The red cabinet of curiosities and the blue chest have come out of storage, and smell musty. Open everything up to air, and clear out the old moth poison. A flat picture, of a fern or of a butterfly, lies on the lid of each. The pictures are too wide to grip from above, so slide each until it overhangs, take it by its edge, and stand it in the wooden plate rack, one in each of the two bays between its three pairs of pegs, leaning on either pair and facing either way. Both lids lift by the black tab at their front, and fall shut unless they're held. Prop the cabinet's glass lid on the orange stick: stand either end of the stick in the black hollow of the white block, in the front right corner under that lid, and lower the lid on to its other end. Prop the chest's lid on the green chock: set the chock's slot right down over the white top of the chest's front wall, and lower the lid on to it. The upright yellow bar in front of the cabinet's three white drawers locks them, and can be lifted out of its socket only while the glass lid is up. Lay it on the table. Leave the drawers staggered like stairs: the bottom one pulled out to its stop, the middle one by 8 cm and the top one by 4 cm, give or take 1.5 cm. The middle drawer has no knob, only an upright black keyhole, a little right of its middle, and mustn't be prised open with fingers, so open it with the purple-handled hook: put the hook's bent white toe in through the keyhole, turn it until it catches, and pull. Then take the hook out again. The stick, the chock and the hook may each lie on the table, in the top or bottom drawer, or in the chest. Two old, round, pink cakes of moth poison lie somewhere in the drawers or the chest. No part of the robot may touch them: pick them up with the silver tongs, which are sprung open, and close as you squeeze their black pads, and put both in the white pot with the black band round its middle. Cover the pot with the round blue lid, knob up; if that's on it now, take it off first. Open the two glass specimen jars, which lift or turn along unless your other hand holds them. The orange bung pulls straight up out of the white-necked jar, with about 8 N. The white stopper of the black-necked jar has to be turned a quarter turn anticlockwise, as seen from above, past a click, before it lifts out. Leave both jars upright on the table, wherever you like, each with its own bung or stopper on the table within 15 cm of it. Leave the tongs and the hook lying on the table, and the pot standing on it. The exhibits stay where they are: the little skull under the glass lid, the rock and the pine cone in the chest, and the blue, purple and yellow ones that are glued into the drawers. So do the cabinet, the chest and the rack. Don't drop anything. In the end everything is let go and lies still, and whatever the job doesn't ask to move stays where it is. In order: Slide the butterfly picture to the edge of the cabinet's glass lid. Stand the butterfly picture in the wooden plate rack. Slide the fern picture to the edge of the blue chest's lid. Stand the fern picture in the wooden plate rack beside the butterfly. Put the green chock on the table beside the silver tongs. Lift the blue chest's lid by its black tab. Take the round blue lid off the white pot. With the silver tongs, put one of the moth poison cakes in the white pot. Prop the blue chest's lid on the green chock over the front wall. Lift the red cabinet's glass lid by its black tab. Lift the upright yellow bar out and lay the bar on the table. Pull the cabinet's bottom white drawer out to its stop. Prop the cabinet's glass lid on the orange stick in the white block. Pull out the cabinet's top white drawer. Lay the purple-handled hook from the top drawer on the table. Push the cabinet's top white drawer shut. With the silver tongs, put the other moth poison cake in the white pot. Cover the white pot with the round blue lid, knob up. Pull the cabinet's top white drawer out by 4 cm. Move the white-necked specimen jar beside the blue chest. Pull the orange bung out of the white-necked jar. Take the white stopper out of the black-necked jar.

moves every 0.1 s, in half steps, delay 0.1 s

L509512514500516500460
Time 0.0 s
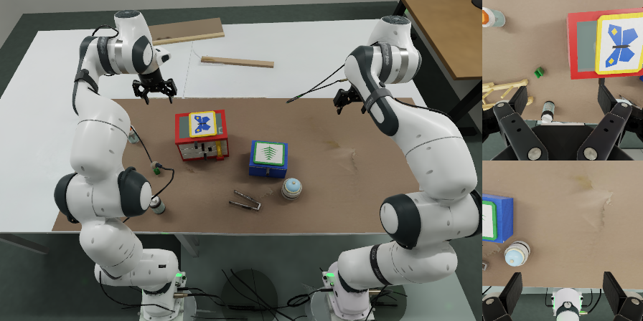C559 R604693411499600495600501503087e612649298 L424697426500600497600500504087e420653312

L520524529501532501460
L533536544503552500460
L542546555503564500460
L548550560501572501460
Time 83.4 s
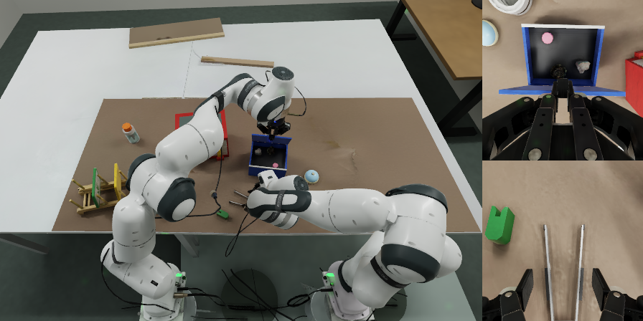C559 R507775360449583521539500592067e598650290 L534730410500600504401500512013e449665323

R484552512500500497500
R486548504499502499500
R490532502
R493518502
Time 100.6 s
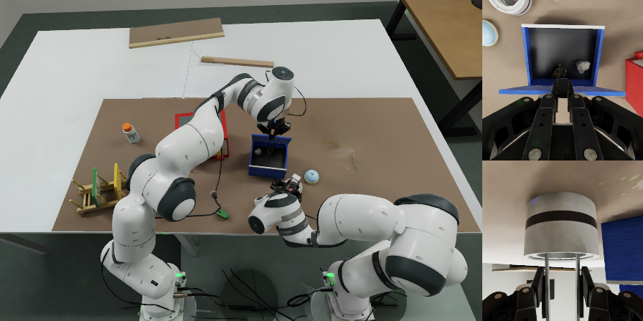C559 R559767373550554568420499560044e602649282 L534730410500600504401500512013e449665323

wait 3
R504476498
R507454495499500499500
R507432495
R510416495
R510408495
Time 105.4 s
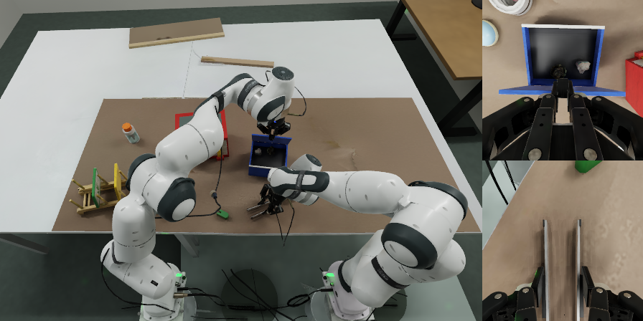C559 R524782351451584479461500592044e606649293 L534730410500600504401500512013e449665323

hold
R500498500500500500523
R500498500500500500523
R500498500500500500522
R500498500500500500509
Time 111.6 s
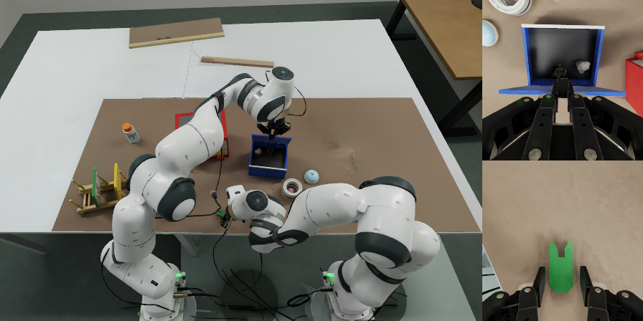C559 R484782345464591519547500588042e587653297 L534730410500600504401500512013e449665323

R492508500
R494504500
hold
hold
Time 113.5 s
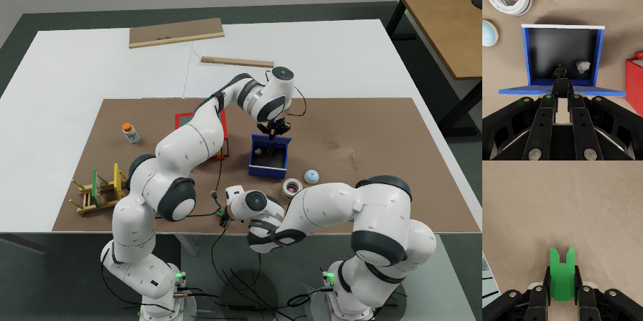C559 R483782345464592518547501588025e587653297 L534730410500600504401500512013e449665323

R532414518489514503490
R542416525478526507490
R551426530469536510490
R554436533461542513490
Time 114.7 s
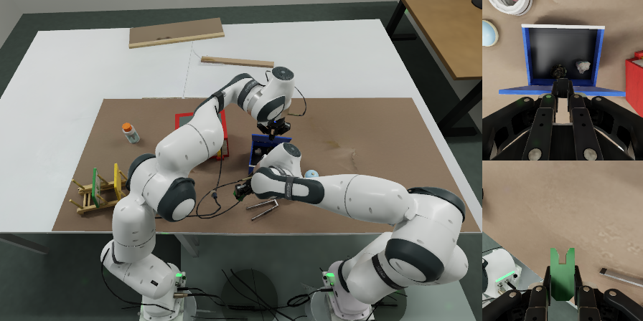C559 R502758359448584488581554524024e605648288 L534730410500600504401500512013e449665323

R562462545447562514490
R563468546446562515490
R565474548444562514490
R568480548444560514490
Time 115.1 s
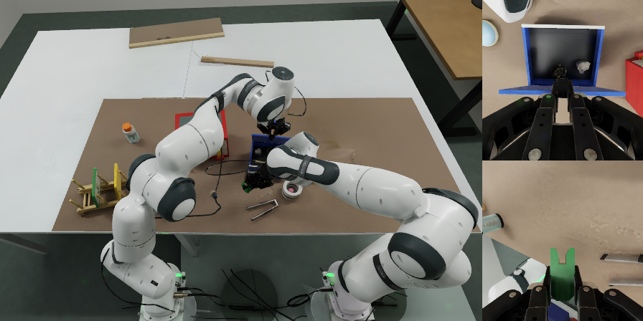C559 R510752365436575482577563485024e609648288 L534730410500600504401500512013e449665323

R569486546443560513490
R569492546443560513490
R570500545441562511490
R572506543441562511490
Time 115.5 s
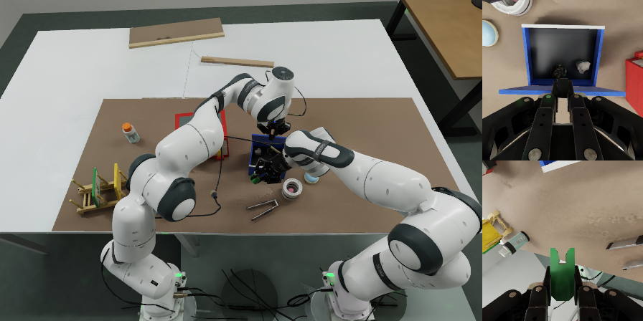C559 R518749373424563483561560448024e611648289 L534730410500600504401500512013e449665323

R572512543441560511490
R572518543440560510490
R572522543438560512490
R570524545438560512490
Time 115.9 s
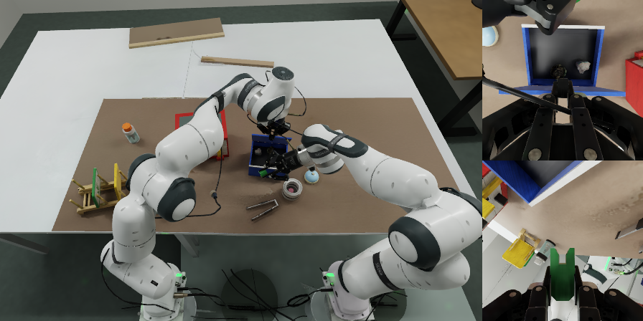C559 R526748379415552490538546420024e613648290 L534730410500600504401500512013e449665323

R572528543438560512490
R572528543437558510490
R572530543435558512490
R572530543441556511490
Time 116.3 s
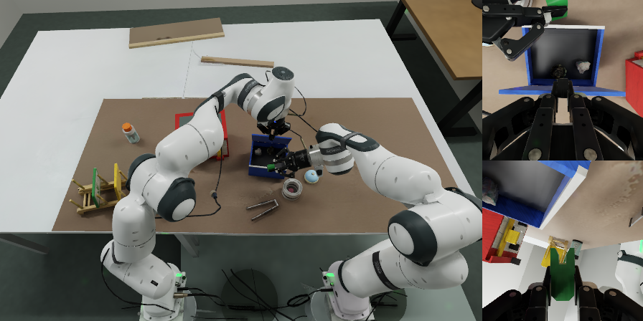C559 R535749386410543501510523403024e614648292 L534730410500600504401500512013e449665323

R572532543447554511490
R557532527459538506490
R540530512472524501490
R526528502480514498490
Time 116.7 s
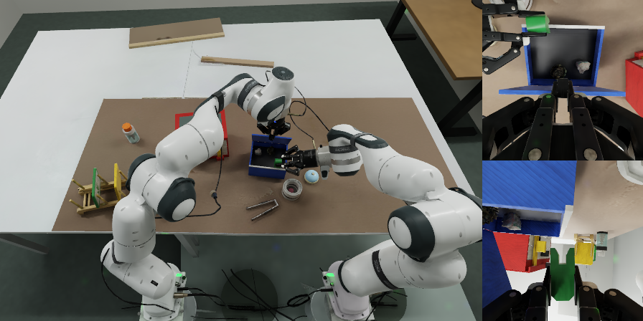C559 R541750392409539511490506401024e614648293 L534730410500600504401500512013e449665323

R518526498486508498490
R517526496487508496490
R517526496487506496490
R515524498490506496490
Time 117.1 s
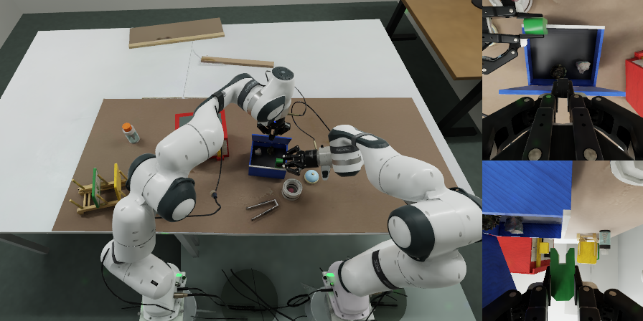C559 R542751391409539512488502401024e614648293 L534730410500600504401500512013e449665323

R513518498494504497490
R508510500
R503504500
hold
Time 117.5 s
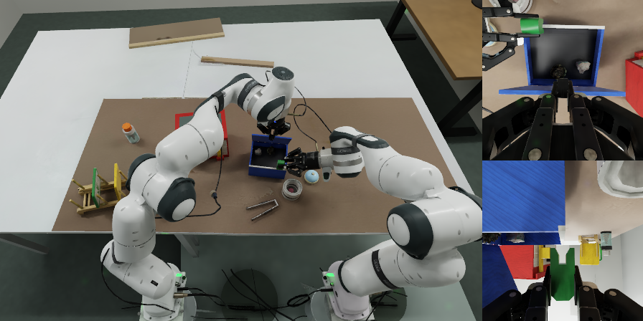C559 R544753391409539512486499401024e614649294 L534730410500600504401500512013e449665323

hold
hold
hold
hold
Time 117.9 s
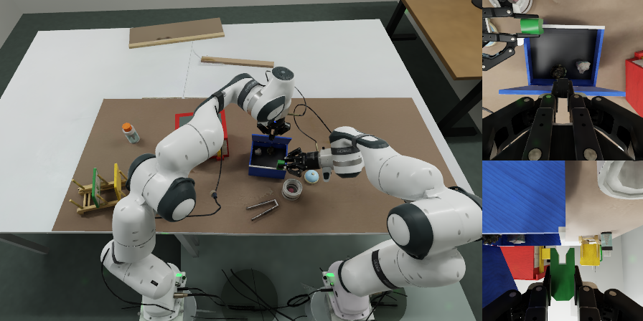C559 R544753391409540512486499401024e614649294 L534730410500600504401500512013e449665323

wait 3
R501506501506500500490
R501514501509500502490
R499520501510500504490
R499526501510502504490
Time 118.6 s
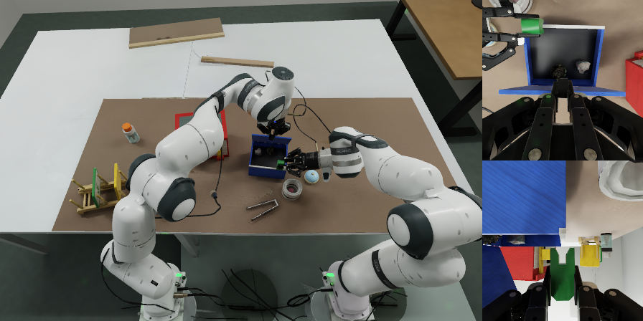C559 R544754391409540513487501401024e614649294 L534730410500600504401500512013e449665323

R499530501507502504490
R497532503507502504490
R499534501
R500534500503500503490
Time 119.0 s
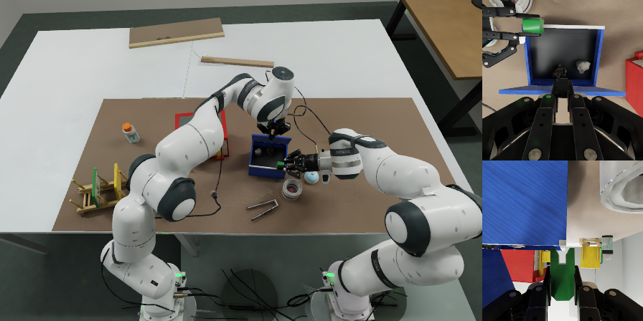C559 R544757391409540514486503401024e613649296 L534730410500600504401500512013e449665323

R500526500
R499516501
R496510502
R496506502504500504490
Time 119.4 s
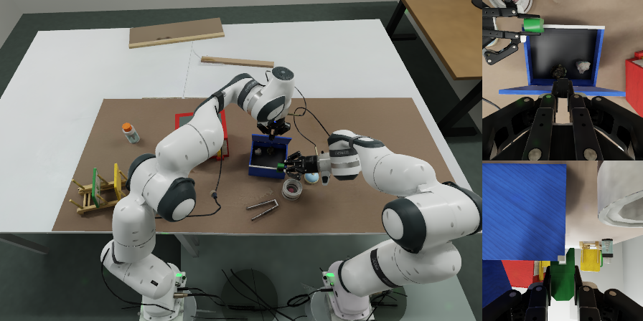C559 R544759391410540514486502401024e612649297 L534730410500600504401500512013e449665323

R496506502504500504490
R496506502
R497504500
hold
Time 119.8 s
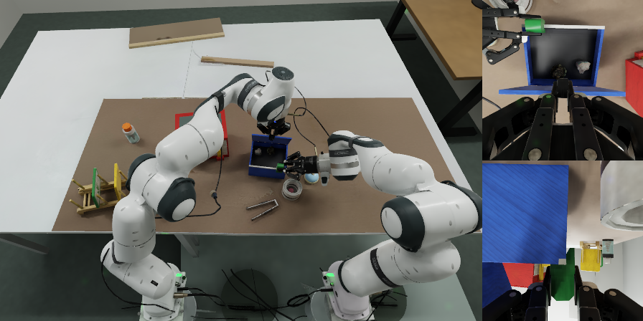C559 R544760391409539515486503401024e612649298 L534730410500600504401500512013e449665323

hold
hold
R500500500500500500517
R500500500500500500517
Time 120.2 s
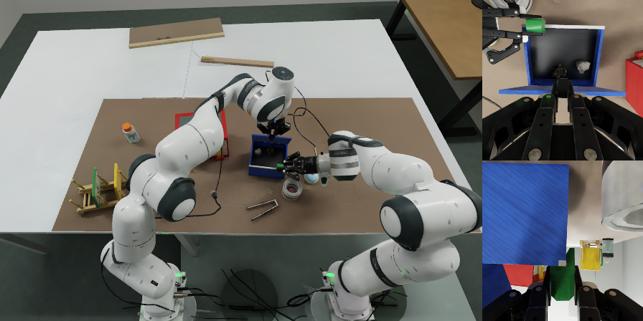C559 R544760391409539515486504401024e612649298 L534730410500600504401500512013e449665323

R500500500500500500517
R500500500500500500510
hold
hold
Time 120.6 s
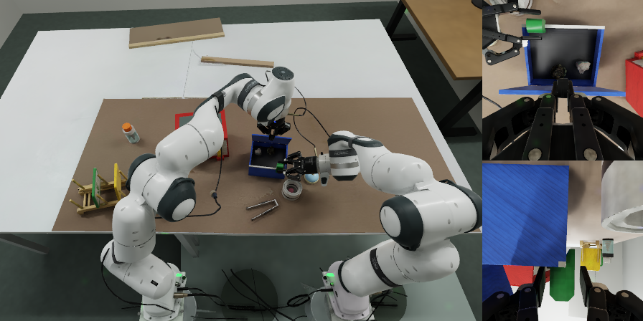C559 R544760391409539515486504401042e613649298 L534730410500600503401500512013e449664322

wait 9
R514478494 L493508483503500500490
R528458487499500501500 L486514468506500500490
R543438479 L482524454508500500490
R557426470 L479530446511498499490
R568432448 L480534444511498499490
R574442430 L479536446513498498490
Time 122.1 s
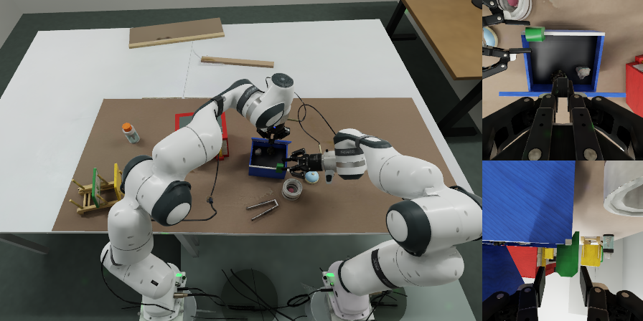C559 R551752390409538515486505401042e617648290 L534734403500600506401500512013e446661317

R570460423 L479538451513498498490
R563474425 L478538456514498499490
R545486444 L480538460515498498490
R531494460 L478538464517498499490
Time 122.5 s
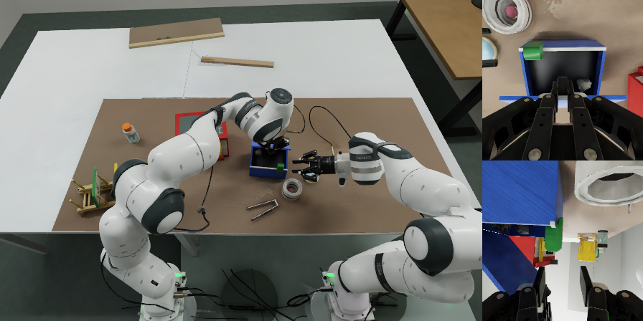C559 R559748384409537516485505401042e621648282 L534740396501600509401500512013e443657313

R518498474 L477538471517498499490
R513500482496498496500 L477538474517498499490
R511500485496498496500 L478536480517498499490
R509500487496498496500 L478536483518498500490
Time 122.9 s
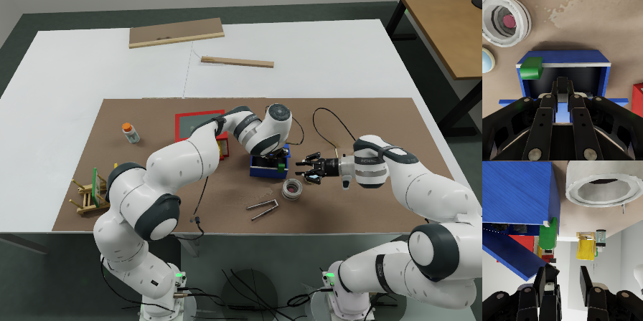C559 R561748383408537516485505401042e622648279 L534748391502599513401501512013e442655309

R509500487 L478532488518498500490
R509500487 L480526493516498501490
R509500487 L483522498514500499490
R509500487 L487518499513500501490
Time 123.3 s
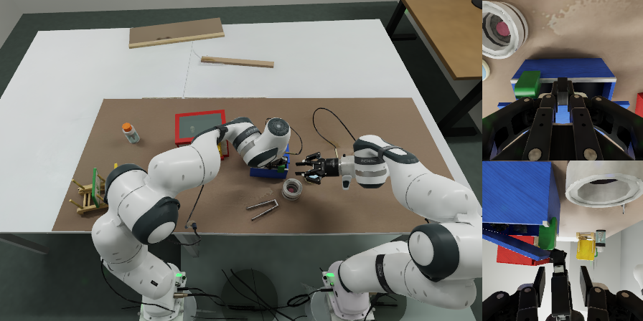C559 R561749382409537516485505401042e622648279 L533755388503599516401501512013e442655307

R508496488 L486506504510500501490
R505496491 L488498505510500501490
R503496494 L488498505507500501490
R501498496 L488498505507500501490
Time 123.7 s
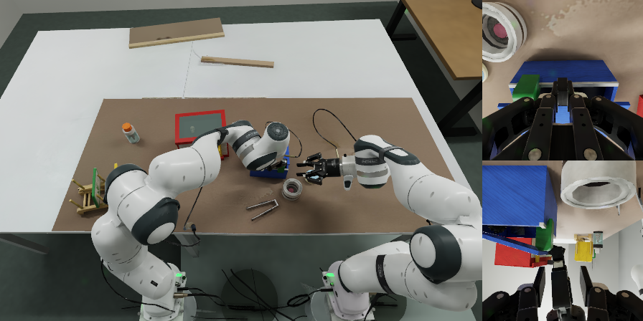C559 R562748381409539515486504401042e623649277 L533756388503598518401501512013e441655307

L488498505507500501490
L488498505507500501490
R500504503 L488498505507500501490
R502504504 L488498505507500501490
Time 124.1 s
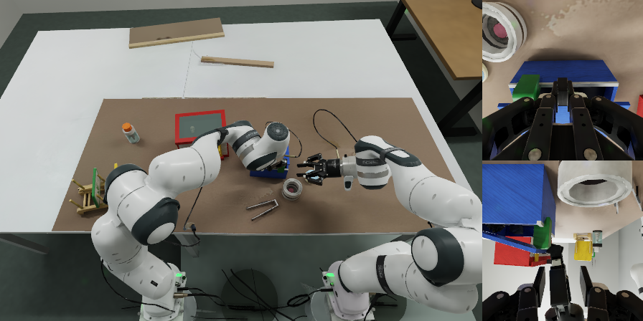C559 R562748381409539515486504401042e623649276 L533756388503598518401501512013e441655307

R502504504 L488498505507500501490
R502504504 L488498505507500501490
R502504504 L488498505507500501490
R500504503 L488498505507500501490
L488498505507500501490
L488498505507500501521
L488498505507500501521
L488498505507500501521
L485498505507500501512
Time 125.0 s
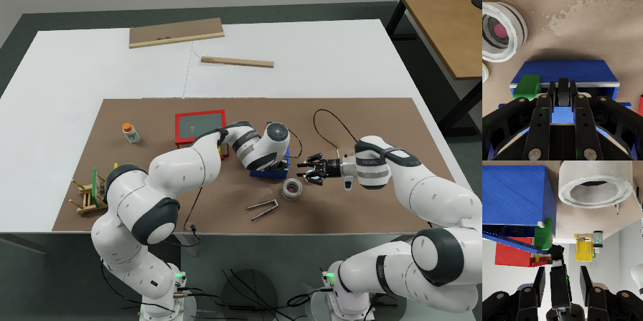C559 R562748381409539515485504401042e623649276 L534757388504598518401501512033e441655307

L483492507506500503500
L485488505
L486486504
L489486501
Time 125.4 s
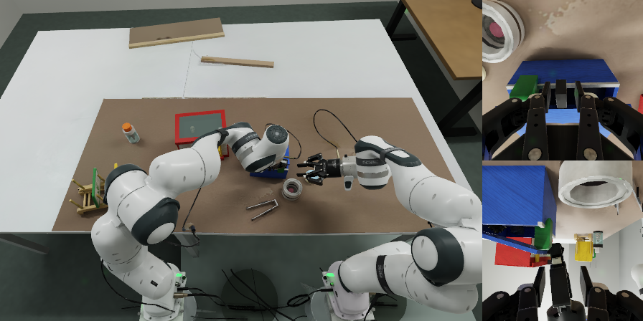C559 R562748381409539515485504401042e623649276 L533757389503598520401500513034e441654307

L491492498
L494496497
L497500497
L495488490
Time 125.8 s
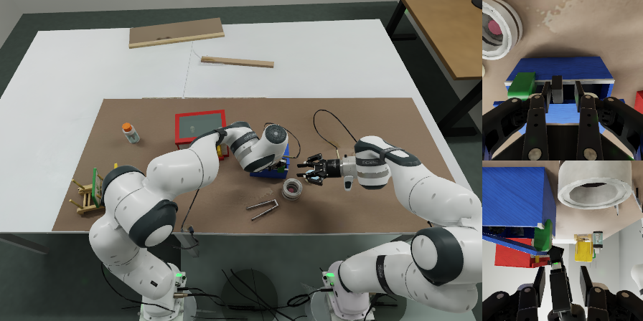C559 R562748381409539515485503401042e623649277 L532756388503598521401500512034e440654305

L492474482
L490460475
L490450469
L494448468
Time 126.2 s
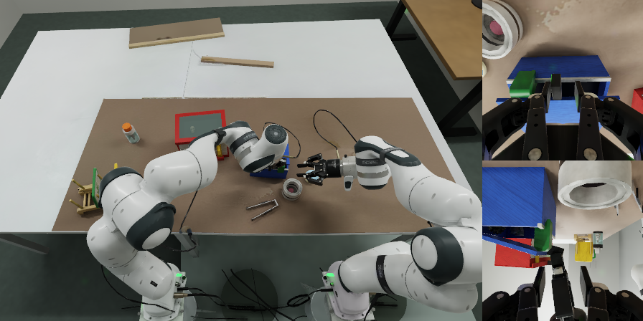C559 R562748381409539515485503401042e623649277 L531751387503597523401500513034e439653303

L501450469
L504468474
L505484480494500500500
L505496486494500500500
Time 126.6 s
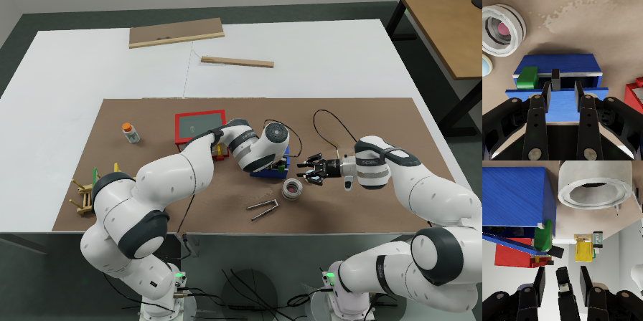C559 R562748381409539515486504401042e623649277 L530745385502597524401499512034e437651299

L505502488492500500500
L505504488492500500500
L507502490493500499500
L508500494
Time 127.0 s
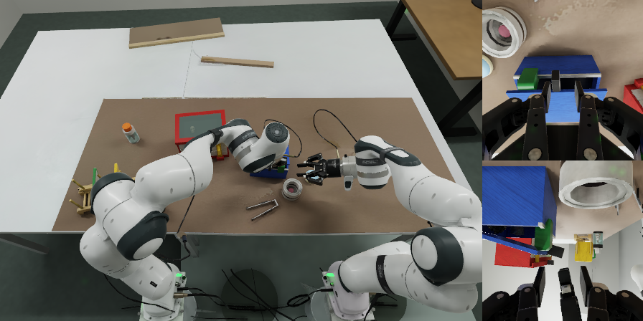C559 R562748381409539515486504401042e623649277 L530745383502597523401500512034e437651299

L506500500
L503498503
L503498506
L502498507
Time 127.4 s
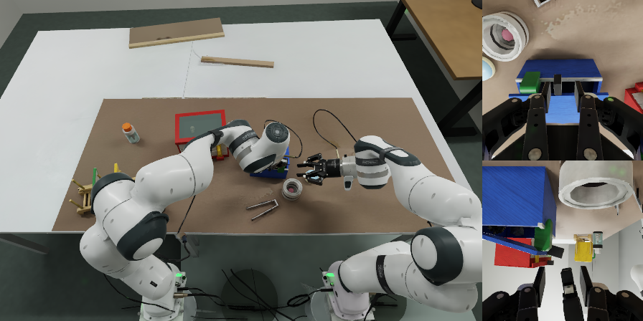C559 R562748381409539515486504401042e623649277 L531745383503598521401500511034e437651299

L503500506
L503502503
L504504501
L504504501
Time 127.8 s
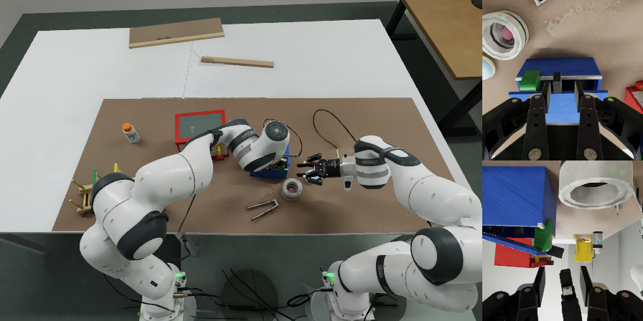C559 R562748381409539515486504401042e623649277 L531745383503598521401500512034e437651299

hold
hold
hold
hold
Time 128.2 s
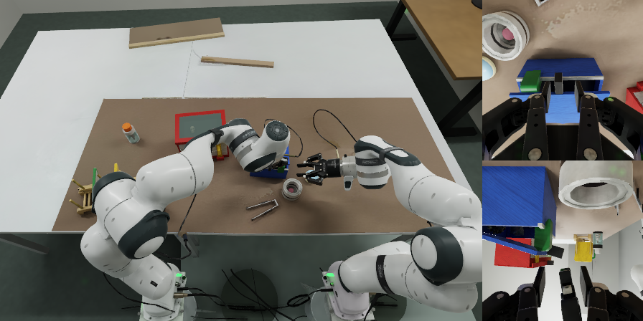C559 R562748381409539515486504401042e623649277 L531745383503598521401500512034e437651299

hold
L475494501503498500520
L451490504508498500520
L413484510511496499520
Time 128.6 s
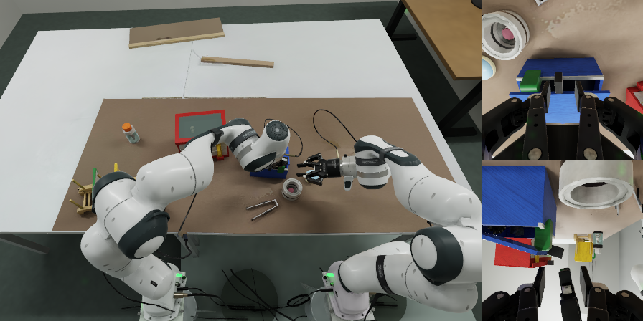C559 R562748381409539515486504401042e623649277 L530745384503598521401500512046e436651298

L382478512517494499507
L362472515521492498500
L352470515524490497500
L346470515524490497500
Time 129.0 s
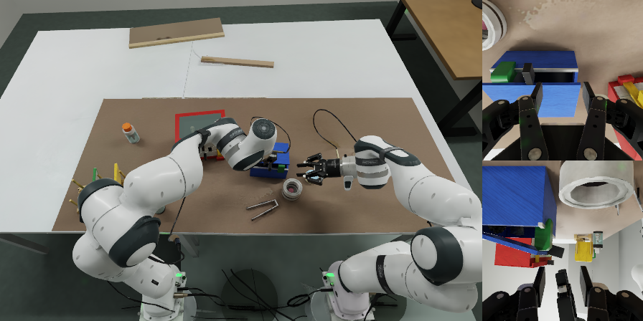C559 R562748381409539515486504401042e623649277 L515742388501597526400499507054e431649292

L345472516525490499500
L345472519525490499500
L345474519525492499500
L348474519525492499500
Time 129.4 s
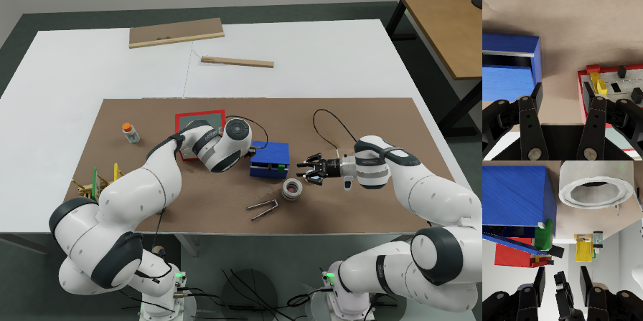C559 R562748381409539515486504401042e623649277 L493738393498594534400498501054e423648280

L351474519525492499500
L354474519525492499500
L356474519524492497500
L371480518523492499500
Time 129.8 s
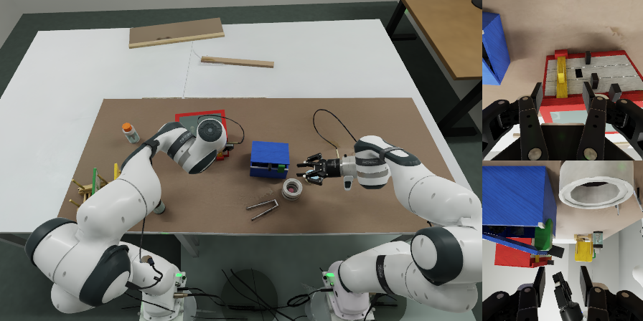C559 R562748381409539515486504401042e623649277 L472734399496591542400498494054e418648271

L386488518520494499500
L420506522515496498500
L449524527513498498500
L470534527510500498500
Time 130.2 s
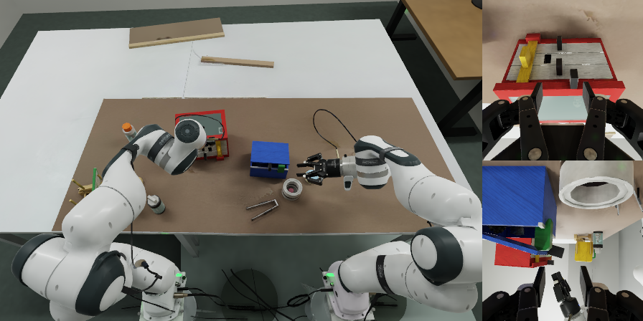C559 R562748381409539515486504401042e623649277 L457733403494588547401499489054e416649268

L483540528507500498500
L489542527507500498500
L493544529507500498500
L495544523506500497500
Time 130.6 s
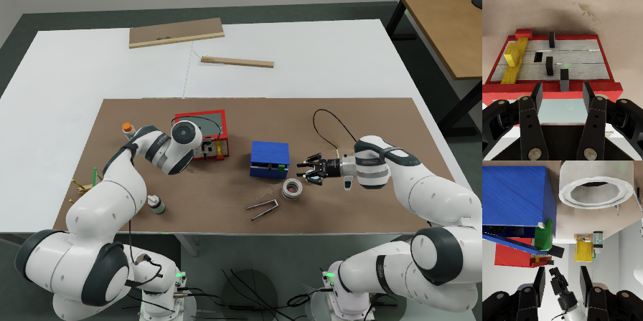C559 R562748381409539515486504401042e623649277 L454738407493587548401498490054e417648271

L495544517
L499532510
L499520504506498497500
L501508501506498497500
